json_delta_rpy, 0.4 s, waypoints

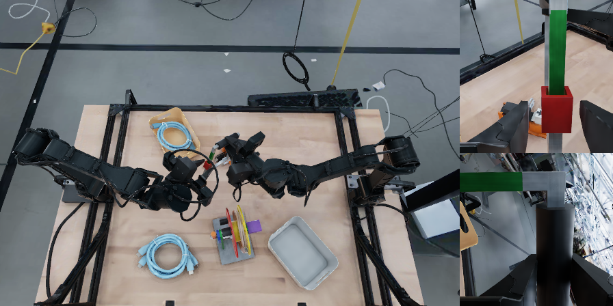R 80 14 281, 70 71 -1, 30 -29 91, 20. L 21 77 239, 66 -64 -39, -69 -72 2, 33. Camera -301 6 1029, 42 0 -91, 1 -100 0

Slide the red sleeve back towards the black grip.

{"right": {"position": {"x": 0.0, "y": -0.5, "z": -1.0}, "rotation": {"roll": -0.2, "pitch": 0.0, "yaw": -0.3}, "grip": 0.00}, "left": {"position": {"x": 2.7, "y": -3.5, "z": -2.1}, "rotation": {"roll": 0.0, "pitch": -0.3, "yaw": -0.4}, "grip": 0.09}}
